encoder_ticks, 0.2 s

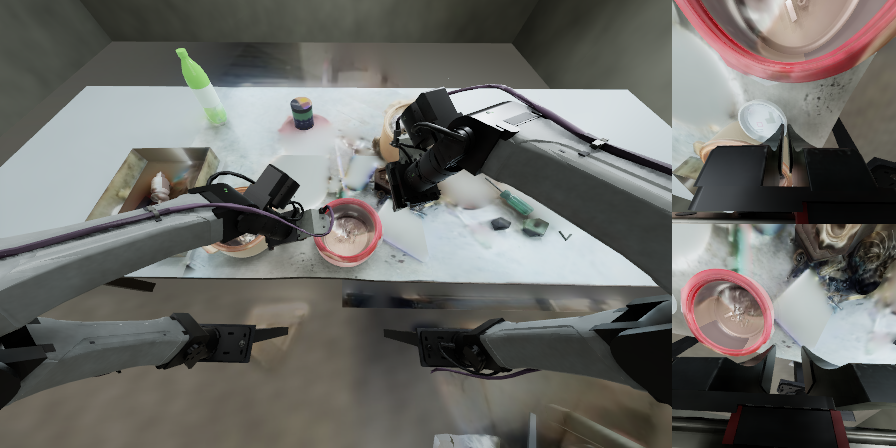R joints 26 94 83 -58 4 10, 313 -164 157, 35 9 -93, 26 -97 0, 40. L joints -36 88 55 -37 6 44, 256 134 66, 22 -29 -93, -97 -18 -17, 5. Camera 47 -3 563, 46 1 -89, 2 -100 0
2344,3120,2995,1385,2095,2166,40,1641,3048,2678,1626,2119,2552,5

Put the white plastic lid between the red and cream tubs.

2344,3120,2995,1385,2095,2166,40,1633,3063,2647,1708,2122,2548,0
